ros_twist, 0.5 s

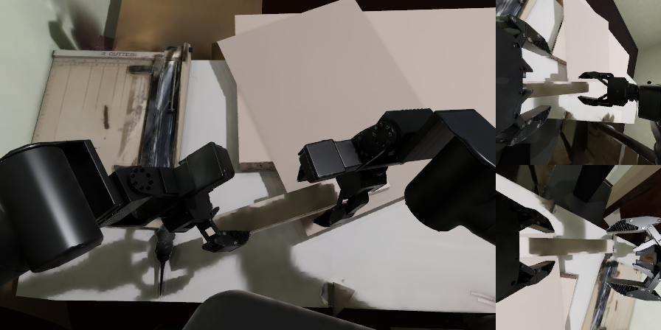R 354 -66 118, -15 40 -91, 93 36 1, 45. L 336 53 158, 23 -61 -76, -93 -36 0, 82. Camera 145 35 838, 35 2 -94, 5 -100 0

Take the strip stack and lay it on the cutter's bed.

right_twist: {linear: {x: 0.018, y: 0.042, z: -0.002}, angular: {x: 0.00, y: 0.00, z: -0.01}}
right_gripper: {position: 0.030}
left_twist: {linear: {x: 0.012, y: -0.041, z: -0.043}, angular: {x: 0.00, y: 0.00, z: -0.03}}
left_gripper: {position: 0.082}
